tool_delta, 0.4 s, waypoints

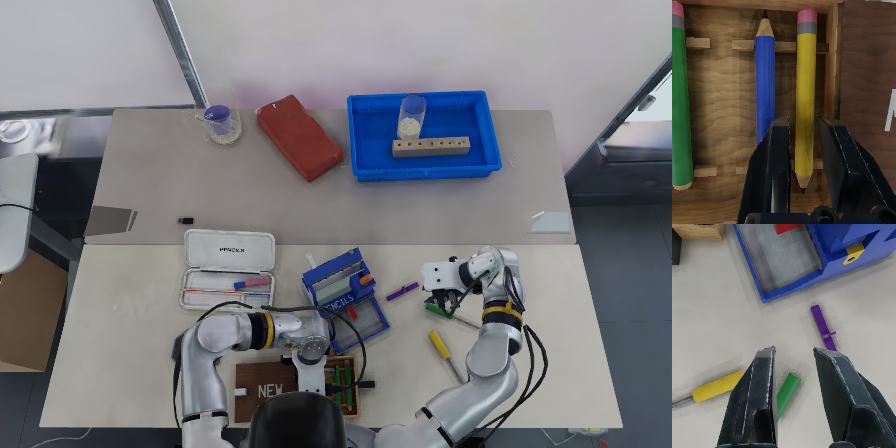R 180 903 262, -56 82 -8, -13 0 99, 20. L -66 1016 104, -12 91 -40, -99 -15 -6, 15. Camera 1039, 0 91 42, 100 0 0

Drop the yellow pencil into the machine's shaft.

R500500500500500500501 L501501504499501500499
